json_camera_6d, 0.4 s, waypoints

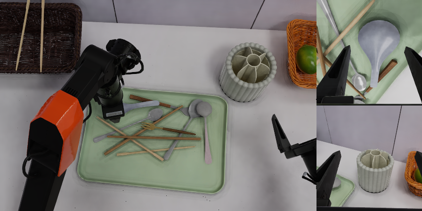R 286 12 727, -34 -91 24, 94 -32 9, 97. L -115 4 935, 0 33 94, -19 -93 32, 71. Camera 925, 0 -33 -94
{"right": {"position": [0.286, 0.012, 0.727], "rotation": [0.007, -0.260, -0.966, 0.942, -0.322, 0.094], "gripper": 0.097}, "left": {"position": [-0.115, 0.004, 0.935], "rotation": [-0.982, 0.180, -0.064, -0.191, -0.927, 0.324], "gripper": 0.071}}

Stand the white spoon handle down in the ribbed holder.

{"right": {"position": [0.286, 0.013, 0.727], "rotation": [0.008, -0.260, -0.966, 0.942, -0.322, 0.095], "gripper": 0.097}, "left": {"position": [-0.119, 0.010, 0.957], "rotation": [-0.984, 0.170, -0.061, -0.180, -0.926, 0.331], "gripper": 0.070}}
